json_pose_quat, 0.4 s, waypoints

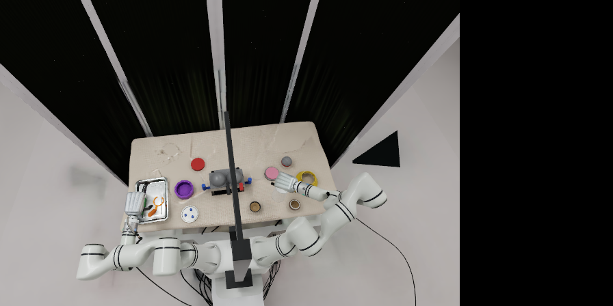R 320 -271 139, 0 0 -100, 50 86 0, 73, tips -21 76 135, -33 136 151, -43 76 115, -55 77 96, -72 81 90. L 321 386 208, 55 -52 -65, 74 -5 67, 106, tips 16 61 144, 26 153 152, 28 82 89, 43 83 79, 60 85 70. Camera -151 24 1340, 51 -3 -86, -9 -100 -2
{"right": {"position": [0.320, -0.271, 0.139], "rotation": [0.001, 0.260, 0.966, -0.001], "gripper": 0.073, "thumb": [-0.021, 0.076, 0.135], "index": [-0.033, 0.136, 0.151], "middle": [-0.043, 0.076, 0.115], "ring": [-0.055, 0.077, 0.096], "little": [-0.072, 0.081, 0.090]}, "left": {"position": [0.321, 0.386, 0.208], "rotation": [0.414, 0.721, 0.551, 0.068], "gripper": 0.106, "thumb": [0.016, 0.061, 0.144], "index": [0.026, 0.153, 0.152], "middle": [0.028, 0.082, 0.089], "ring": [0.043, 0.083, 0.079], "little": [0.060, 0.085, 0.070]}}

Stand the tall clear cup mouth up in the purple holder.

{"right": {"position": [0.321, -0.264, 0.177], "rotation": [-0.002, 0.261, 0.965, 0.021], "gripper": 0.055}, "left": {"position": [0.320, 0.347, 0.222], "rotation": [0.473, 0.716, 0.514, 0.012]}}
